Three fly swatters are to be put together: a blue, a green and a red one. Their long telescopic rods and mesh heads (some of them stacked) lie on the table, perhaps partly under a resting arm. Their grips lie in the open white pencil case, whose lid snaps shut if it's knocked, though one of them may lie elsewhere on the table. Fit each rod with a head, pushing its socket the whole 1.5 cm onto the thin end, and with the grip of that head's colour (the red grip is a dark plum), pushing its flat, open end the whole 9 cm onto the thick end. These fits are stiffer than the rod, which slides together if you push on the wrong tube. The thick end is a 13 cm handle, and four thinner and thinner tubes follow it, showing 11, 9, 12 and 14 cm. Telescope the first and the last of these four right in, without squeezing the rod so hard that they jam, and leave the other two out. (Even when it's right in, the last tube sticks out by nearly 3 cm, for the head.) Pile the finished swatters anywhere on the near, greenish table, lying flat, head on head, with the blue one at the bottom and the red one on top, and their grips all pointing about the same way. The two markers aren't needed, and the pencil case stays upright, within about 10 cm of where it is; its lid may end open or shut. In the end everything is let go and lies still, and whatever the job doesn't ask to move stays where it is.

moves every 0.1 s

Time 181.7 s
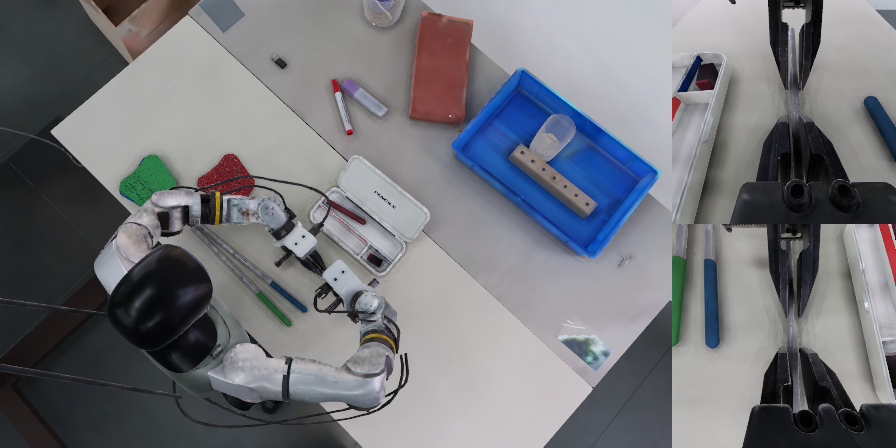C575 R505855307460582541571500570009e517784260 L501856312564545437431498428007e428822338

R496497505
R497497503
R497498502
R498498502
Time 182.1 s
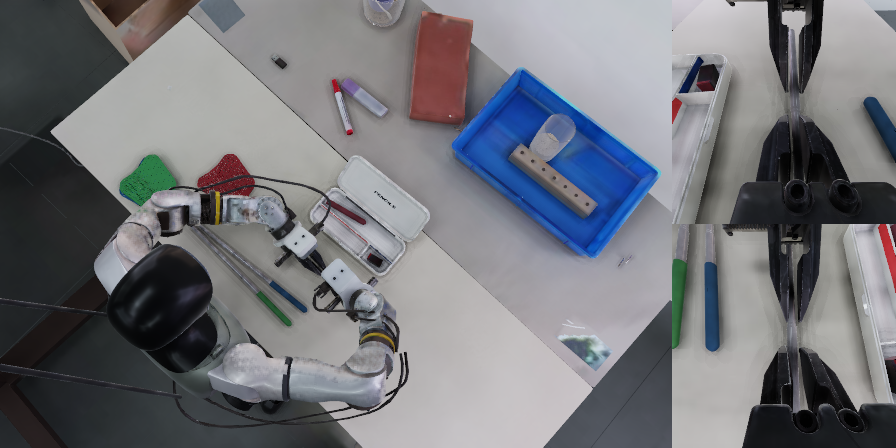C575 R505855308459582541571500570009e517784261 L501856312564545437431498428007e428822338

R498498502
R498498502
R499498502
R499499501
R499499502
R499499502
R499499501
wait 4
R500499500
R501499499
R501499499501500501507
R501500499501500500507
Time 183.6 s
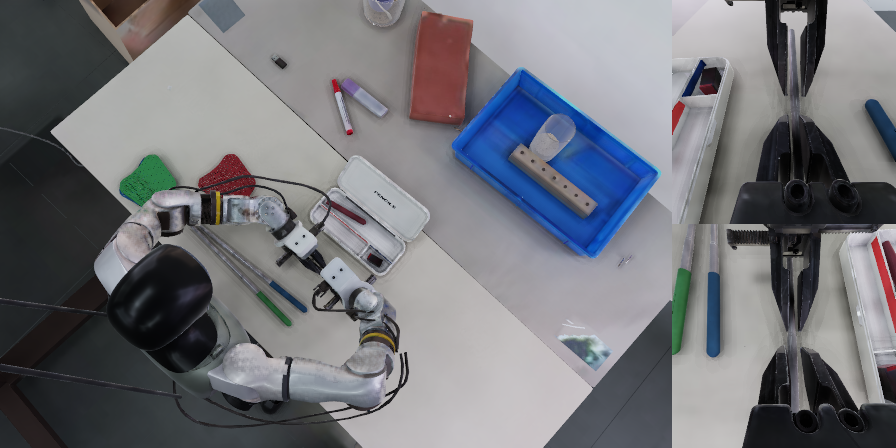C575 R504854309458580543570498571011e517783260 L501855312564544437431498428007e428822338

R504504496498501499505 L499502500
R508509490495503498500 L498503502
R508509490494503498500 L498503503
R508509490495503498500 L498503503
R508492492495502497500 L498502502
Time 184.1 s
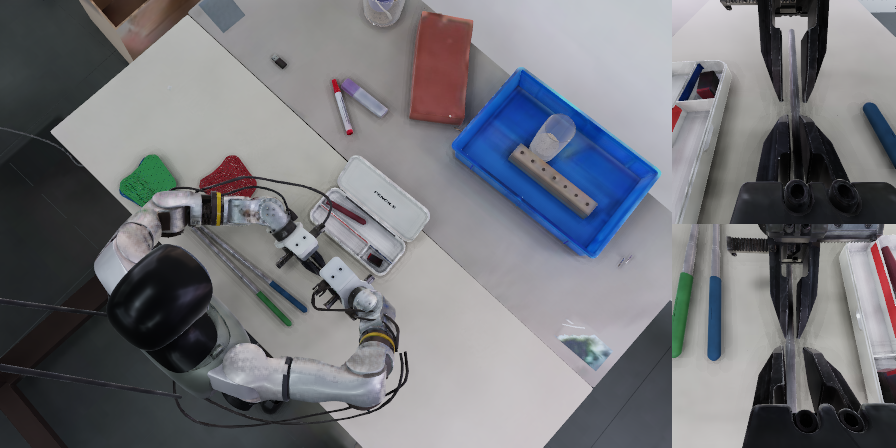C575 R504853309457579544570498571015e517783261 L501855311564544437430498428007e428822338

R507473496497501498500 L499502501
R510472510497498495500
R513483522496496493500
R514493522496496493500
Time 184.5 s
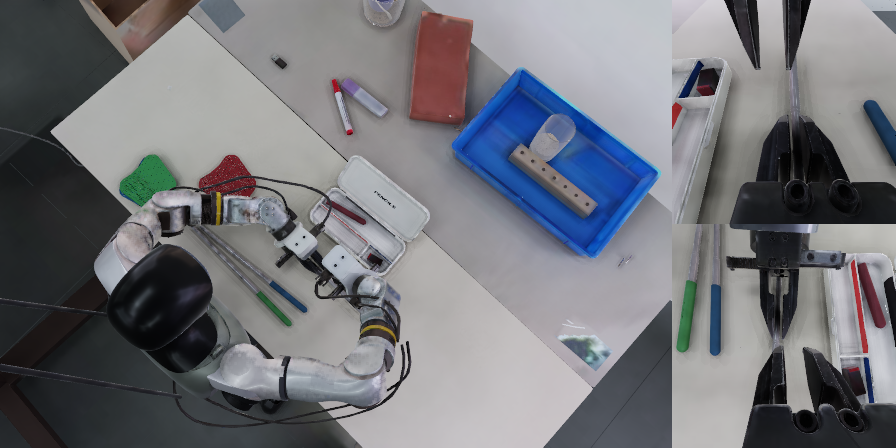C575 R507845313461583539567497574015e517778262 L501855311564544437430498428007e428822338

R521495527497498491500
R522497531497497490500
R525497538498496488500
R521496526499498491500
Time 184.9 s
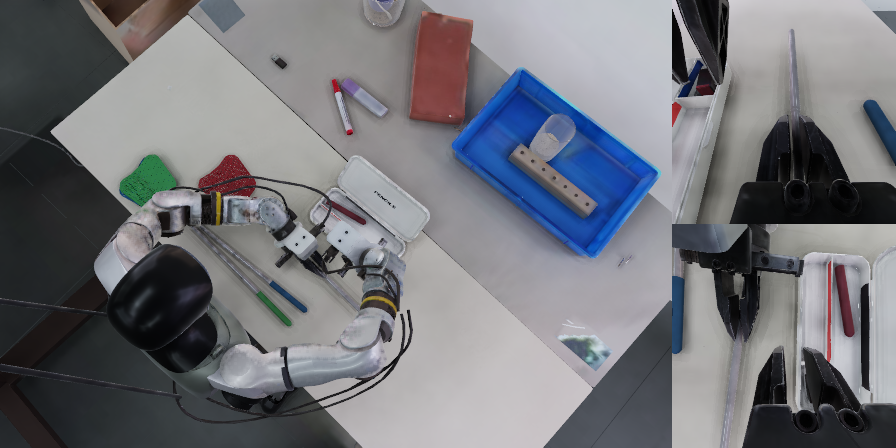C575 R512846323467588533561494579015e516780273 L501856311564544437430498428007e428822338

R515495528500498491500
R510496529499497490500
R508497532499496489500
R511495526499499490500
